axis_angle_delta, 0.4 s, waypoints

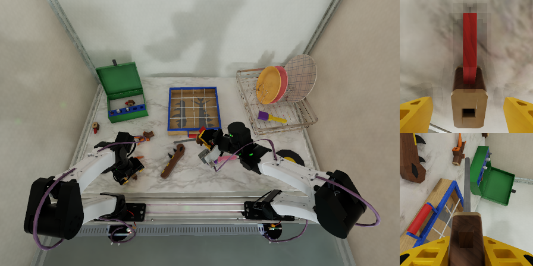R 254 -31 177, 46 79 -41, 18 38 91, 22. L 153 277 26, -2 -3 -100, 67 -74 1, 60. Camera -116 -2 854, 51 -2 -86, -1 -100 2

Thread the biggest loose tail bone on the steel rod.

right position: 0.0 0.0 0.0; rotation: -0.16 0.23 -0.96 0.1; gripper: 0.0
left position: 0.0 0.0 -1.1; rotation: 0.17 -0.92 0.36 0.6; gripper: 6.1
